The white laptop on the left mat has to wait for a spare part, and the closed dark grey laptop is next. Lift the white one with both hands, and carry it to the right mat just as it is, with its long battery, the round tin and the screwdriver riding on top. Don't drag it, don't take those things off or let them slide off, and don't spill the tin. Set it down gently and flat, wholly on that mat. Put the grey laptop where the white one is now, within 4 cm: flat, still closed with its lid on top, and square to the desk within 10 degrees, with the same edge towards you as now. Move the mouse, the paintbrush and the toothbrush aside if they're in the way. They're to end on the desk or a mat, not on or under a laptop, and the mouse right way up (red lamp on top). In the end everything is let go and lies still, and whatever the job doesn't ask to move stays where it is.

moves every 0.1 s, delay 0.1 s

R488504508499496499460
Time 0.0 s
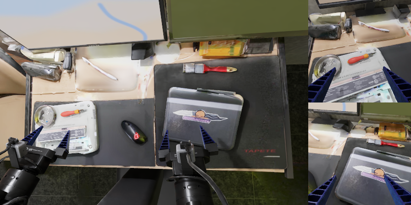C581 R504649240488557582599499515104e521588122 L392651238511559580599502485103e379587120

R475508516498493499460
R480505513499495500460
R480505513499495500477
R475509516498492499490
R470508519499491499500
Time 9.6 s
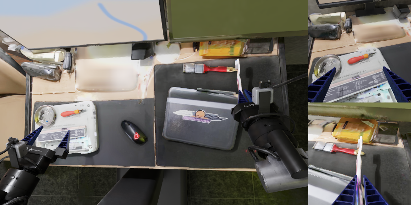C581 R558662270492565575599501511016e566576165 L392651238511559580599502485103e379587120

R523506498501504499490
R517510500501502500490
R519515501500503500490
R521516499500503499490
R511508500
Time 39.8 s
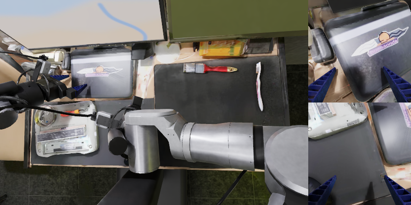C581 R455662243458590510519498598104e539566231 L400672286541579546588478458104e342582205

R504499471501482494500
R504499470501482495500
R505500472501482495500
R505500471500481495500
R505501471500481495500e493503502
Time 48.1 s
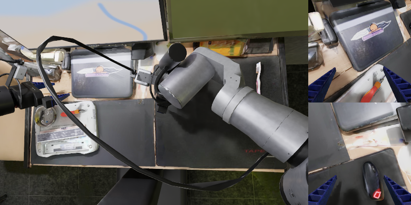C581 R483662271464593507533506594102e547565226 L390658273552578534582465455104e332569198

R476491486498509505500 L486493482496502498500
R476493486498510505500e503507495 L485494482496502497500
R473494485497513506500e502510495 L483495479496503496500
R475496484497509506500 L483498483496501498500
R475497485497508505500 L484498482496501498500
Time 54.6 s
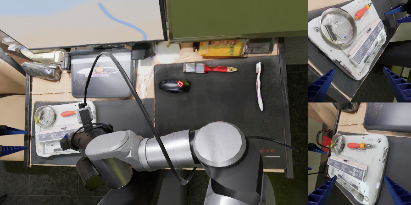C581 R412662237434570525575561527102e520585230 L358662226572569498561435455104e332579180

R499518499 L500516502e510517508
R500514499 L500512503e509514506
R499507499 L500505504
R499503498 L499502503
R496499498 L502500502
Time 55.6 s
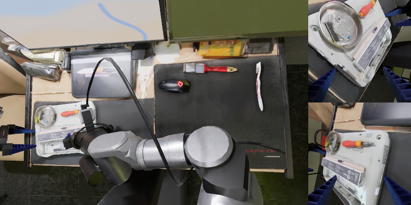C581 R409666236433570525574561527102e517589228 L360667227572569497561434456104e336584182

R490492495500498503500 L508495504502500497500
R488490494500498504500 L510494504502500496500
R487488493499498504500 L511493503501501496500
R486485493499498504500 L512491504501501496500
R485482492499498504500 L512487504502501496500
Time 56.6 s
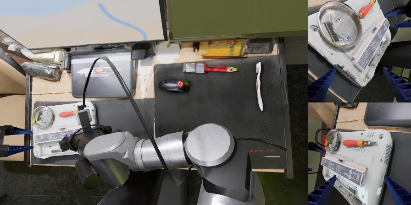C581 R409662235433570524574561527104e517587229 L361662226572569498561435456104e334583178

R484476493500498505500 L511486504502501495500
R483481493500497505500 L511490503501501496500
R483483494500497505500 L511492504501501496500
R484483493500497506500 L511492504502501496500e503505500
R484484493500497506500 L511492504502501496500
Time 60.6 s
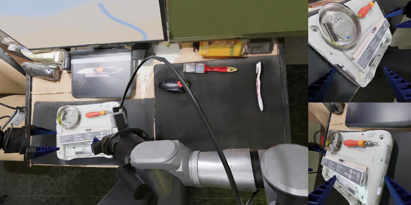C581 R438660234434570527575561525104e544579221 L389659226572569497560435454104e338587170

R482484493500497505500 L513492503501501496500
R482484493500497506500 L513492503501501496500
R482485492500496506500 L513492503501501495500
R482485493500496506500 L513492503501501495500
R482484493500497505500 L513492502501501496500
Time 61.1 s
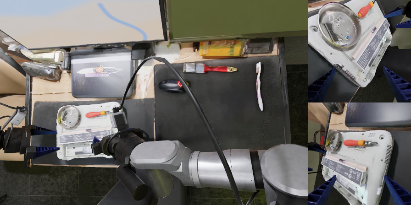C581 R438660234434570526575561525104e544579221 L389660227572569497560435454104e338588170

R485485493500497505500 L516491502501501496500
R486484493500497506500 L518492502501501496500
R491484492500496506500 L523492502501501495500
R495484492500496506500 L526492502501501495500
R499485493500496506500 L531491502502501495500
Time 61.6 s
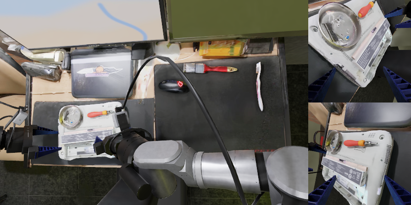C581 R441660234434571527575561525104e547577220 L393659226572569497560435454104e338588170

R501485492500497505500 L533491503502501496500
R502485492500497505500 L534491502501501496500
R502485491500496506500 L534491502501502495500
R502486492500496506500 L535490503502502495500
R502486492500497505500 L535490503502501495500
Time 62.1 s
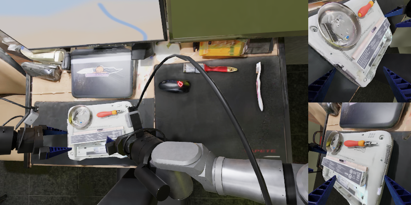C581 R452659235434570527575561525104e554572216 L403660226572569497560435454104e340591171

R502486492500497505500 L535490503502501495500
R501486491499496506500 L534490503501501495500
R501486491499496506500 L534489503501501495500
R502487493500496506500 L535489504502501495500
R502487494500497505500 L536489504502501495500
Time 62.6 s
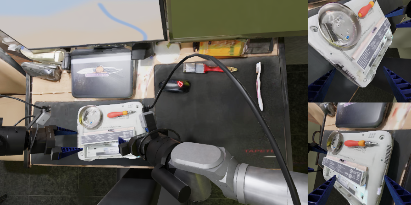C581 R462659234434570527575561525104e560566211 L413660227572569497560435454104e343594172

R502488493500497505500 L536488503502501495500
R502487493500497505500 L536488503502502495500
R501488493499497506500 L536488503502502495500
R501488494500496506500 L536488503502501495500
R501488493500496505500 L536487503501501495500
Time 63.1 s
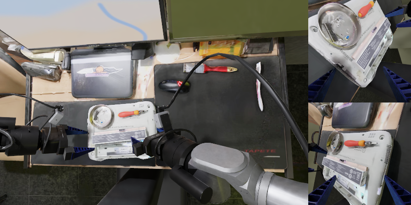C581 R473659234434570527575561525104e565561206 L424660227572570496560435454104e346598174

R501488494500497505500 L536487503501501494500
R501488494500497506500 L536487503502501494500
R501488495500497506500 L536487502502501495500
R501488496500497505500 L536486503502501495500
R500488496500497505500 L536486503502501494500
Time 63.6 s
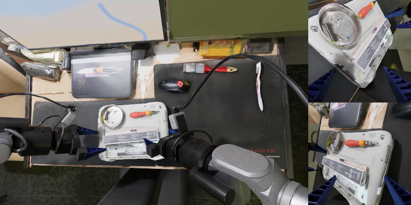C581 R483659234435570527576561524104e568556201 L434659227572570496561435454104e351602177

R501488495500497506500 L537487502502501494500
R501489495500497506500 L537486502502501494500
R500489497500497506500 L537485503502501494500
R500488497500497506500 L536486503502501494500
R500488497500497505500 L537485502501501494500
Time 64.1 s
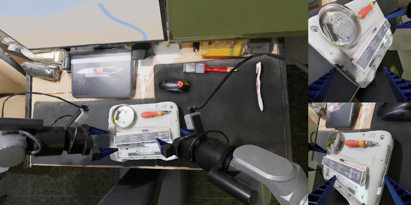C581 R494659234434570528575561524104e570552197 L445660227572569496560435453104e357605180

R499489497500497505500 L537485502501501495500
R499489496500497506500 L536486502501501495500
R499489496499497507500 L536486501501502494500
R499489498500497506500 L536486501502502494500
R498489498500497506500 L536486501501501495500
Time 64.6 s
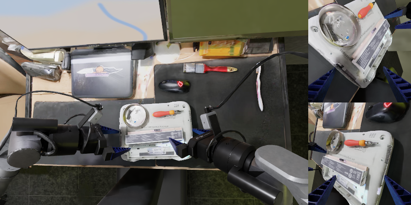C581 R505659234435571528576561524104e571549194 L456659228572569496560435452104e363609184

R498489497500497506500 L536486501501501494500
R498489498500497506500 L536486501501501494500
R498490499500497507500 L536486501501501494500
R499490500500497507500 L536485502501501494500
R499490500500498506500 L536484502501501494500
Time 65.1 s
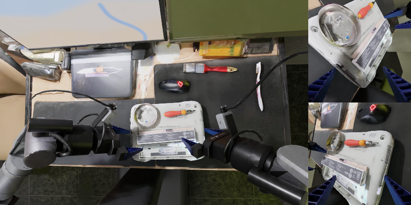C581 R515660234435570527576561524104e571547192 L466659228572569496560435453104e371612187

R498490500500498506500 L536484502502501495500
R498490500500498506500 L536485501501501495500
R498490500500497506500 L536485501501502494500
R498491500500497506500 L536485501501502494500
R499491500500498507500 L536484501501501494500
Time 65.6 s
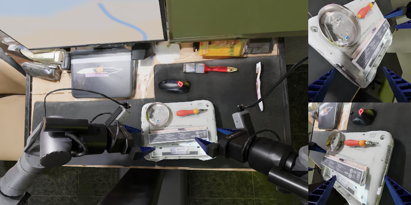C581 R526659235435571528576560524104e572547191 L477659229572569495559435452104e378613191

R499492500500498507500 L536484501501501494500e512499516
R498493501500498506500 L537484501502501494500e510497519
R497493502500498506500 L535484501502501495500
R496493501500497507500 L534485501501501495500
R497494501500498507500 L535485501501501494500
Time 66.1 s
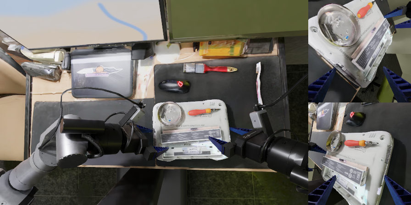C581 R536659235435571528576561524104e572548191 L487659229572569495559435452104e384613197

R493498500500498506500 L531489501501501494500e509496516
R490502500500498506500 L528491501501501494500e505494517
R483503499500497507500 L521494501502501495500
R479504499500497507500 L518495500501500495500
R479502500500498507500 L517493500501500495500
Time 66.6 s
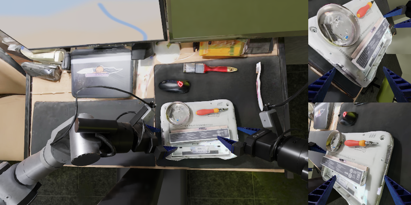C581 R541663235435571528576560524104e571552192 L493663229572569495559435452104e387612201

R480500500500498506500 L516491500501500494500e498495511
R481499500500498506500 L515489500501500494500e496494513
R480499500500498506500 L512489501502501495500
R483498500500499505500 L511490501501500496500
R486499501500499504500 L509492501501500497500
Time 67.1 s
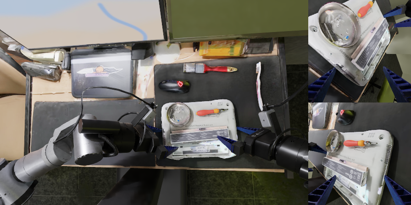C581 R542665235435570528576561523104e571555193 L493665229573569495559435452104e385610203

R490499501500499503500 L506494501e497496509
R493500501500499502500 L503495501500500498500e495495510
R497501500500500501500 L500496501500500499500
R500501500 L498499500500500500500
R500501500 L497500500
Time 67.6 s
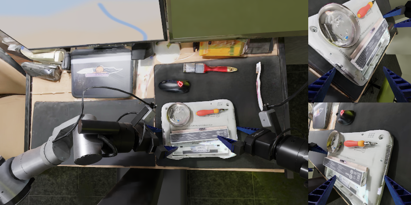C581 R542665235434570528575561524104e570556193 L493664229573568495558434452104e384609205

R502501501 L495501500
R503501502500500499500 L494502500
R504502501 L493502500e493496506
R504501501 L493501500500500501500e492495506
R504501500 L493501500
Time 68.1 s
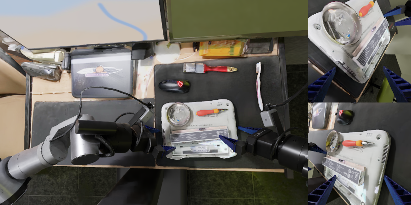C581 R544665236435570528576561524104e570556193 L490665229573568495559434453104e382609206

R501502499 L497501500
L497502500
L498501500
L498501500
L498501500
L498502500
L498502500
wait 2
R503485502501499500500 L488495507501499501500
R506470504502498500500 L478489513503498502500
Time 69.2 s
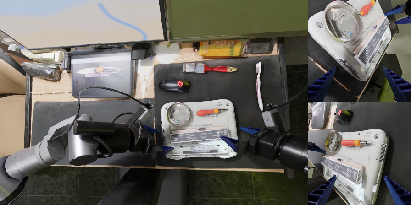C581 R544664235434570528575561524104e570555193 L488664229572569496559435452104e379608206

R507475505 L483489512503498502500
R489485508501499500500 L483492511503498502500
R474487512501498500500 L475494514504497502500
R468485515503497500500 L471495517504497502500
R479490511502498500500 L482496510502498501500
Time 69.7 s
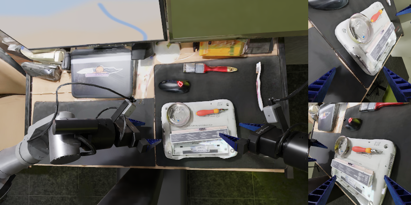C581 R538655240434570528575560528104e571548193 L475661237569572504564441451104e370605206

R478494510502498500500 L482496510503498502500
R473496513 L475497512503498503500
R466494515502498500500 L471498516504497503500
R476495511502498500500 L481498511503498501500e490498493
R475496510502498500500 L481498511503498501500
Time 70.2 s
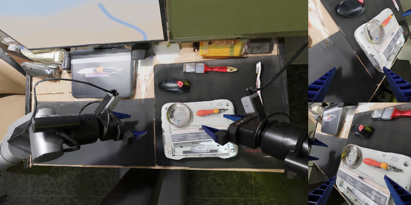C581 R526653246433569528574559532104e571545195 L464660244566574511568446450104e362601205

R471498513502498500500 L476498513503497502500
R464497514502497501500 L471499516504497503500
R476498509 L481498511502498501500
R476498509502498500500 L481499511502498501500
R471500511502498499500 L476499514504497502500
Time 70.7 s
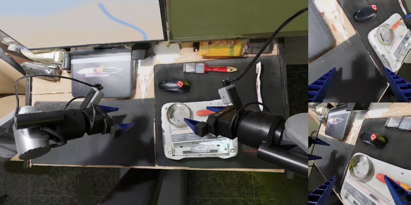C581 R513652252433569528574557536104e569547200 L453659250563576517572451451104e356598203

R464498513502497500500 L471499516504497503500
R476498509 L481499511503498502500
R477499510502498500500 L481499511502498501500
R472501512502498499500 L476500514503498502500
R464499513502497500500 L470501518504496503500
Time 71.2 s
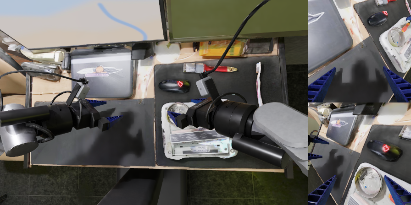C581 R498652259433569527573556540104e566549207 L440659258559577525576457451104e350594201

R476499509 L480501511503497502500
R477500510502498500500 L479501511503498502500
R472502513 L475501515503498502500
R466501514503498500500 L470502517503496503500e493495493
R479501510502498499500 L480501512502497502500e496499494
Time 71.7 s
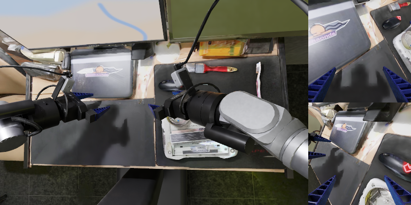C581 R482653265432568527571554544104e559552216 L428660265554577532580464452104e345591199

R479502510501498499500 L479502511502498502500
R473504515503498499500e484509516 L474502515503497502500
R467503515503498500500e481511518 L469503517504496503500
R478501512 L479502511503498502500
R479504513502499500500 L480504511502498502500
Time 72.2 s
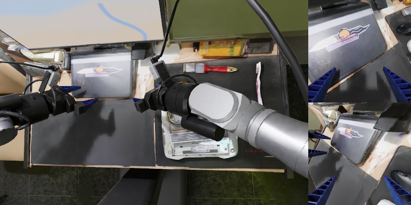C581 R470654271431567527570553548104e551556225 L416661272550578538583470454104e342589197

R475509515502498499500 L476506515503497502500
R469508517502498500500 L471507518504496503500
R481505514 L480505512502497502500
R484509513502499500500 L484508511502498502500
R484514515 L485511513503498502500
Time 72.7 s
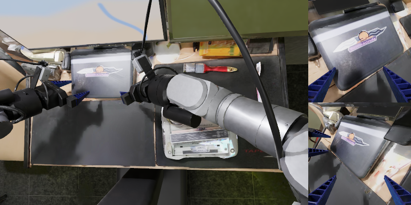C581 R458659278431567527569551552104e542561231 L405664279545577545586475456104e342588196

R484514512502499500500 L488512512502498502500
R489511512 L491510510502498501500
R493506508 L495505507
R496506506 L498506504
R496507506 L500508504
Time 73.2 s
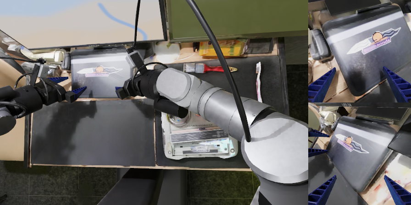C581 R453665283431567527569550553104e535568233 L401669283542577548588479457104e343589197

R496507505 L500507504
R497505505 L500505504
R498504504 L501504503
R497504504 L501504503
R498504504 L501504503
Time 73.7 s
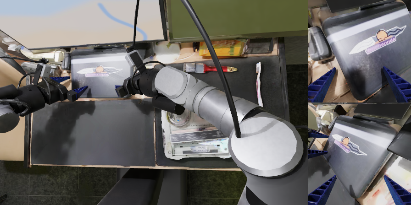C581 R451668284431567527569550553104e532571233 L400672284542577548588478457104e344590198

R498503504 L501504504
R498503503501499500500 L502503503
R498501502 L502501502
L502499502
R500499502 L502499502
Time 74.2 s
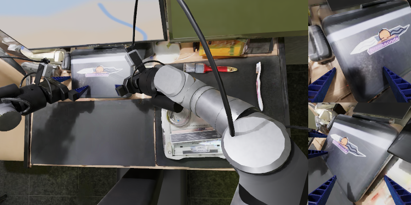C581 R451670285430567527568549554104e530573233 L400674285542577548588478458104e345591198

R499499501 L502499501
L502499501
L502499501
L502499501
L502499501
L502499501
L502499501
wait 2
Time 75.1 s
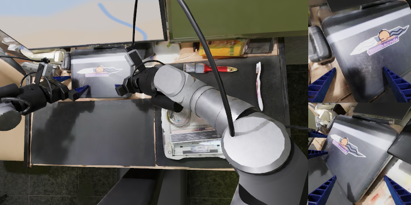C581 R451669285430567527568549554104e530573233 L400674285542577548588478457104e347593197

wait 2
Le507511493
Le515522486
L498501499e519525483
L497501499e522523485
L497501500e524522487
L497500500e526521489
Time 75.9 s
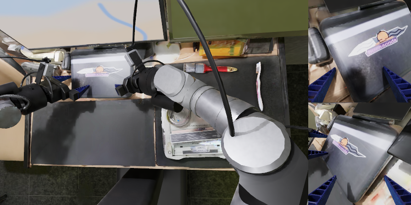C581 R451669285430567527568549554104e530573233 L401673285543577548587478456104e355602192

L497500499e524517492
L497501499
L498501499
L497501499
L498502499
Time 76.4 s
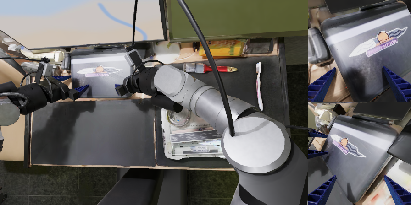C581 R451669285430567527568549554104e530573233 L401673285543577548588478457104e362607189

L498502499
L498501499
L499501499
L499501499
L499501499
L498501499
L498501499
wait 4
R498499500 L502501498501502502500
R496498500 L504500497502505504500
R494497498 L507499497503505503500
R494498497 L507498499503504502500
R493498496499499500500 L508498500502503500500
R493498495 L510496501
